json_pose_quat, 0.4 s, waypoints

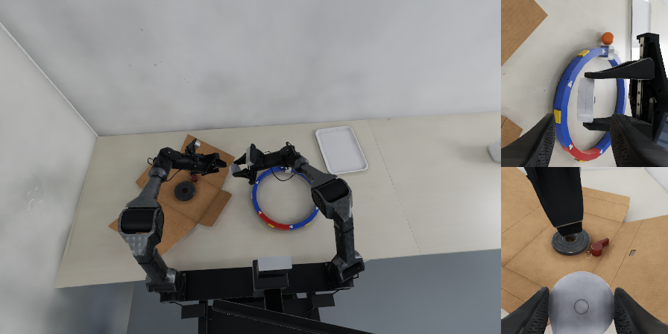R 402 49 162, 6 89 -45, 99 -9 -4, 50. L 396 115 197, 19 -74 -65, -1 -66 75, 43. Camera -99 27 1070, 49 -3 -87, -7 -100 0
{"right": {"position": [0.402, 0.049, 0.162], "rotation": [0.365, -0.637, -0.566, -0.375], "gripper": 0.050}, "left": {"position": [0.396, 0.115, 0.197], "rotation": [0.410, 0.907, 0.035, 0.088], "gripper": 0.043}}

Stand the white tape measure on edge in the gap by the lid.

{"right": {"position": [0.402, 0.049, 0.163], "rotation": [0.364, -0.641, -0.564, -0.371], "gripper": 0.035}, "left": {"position": [0.392, 0.104, 0.191], "rotation": [0.437, 0.895, 0.034, 0.089]}}
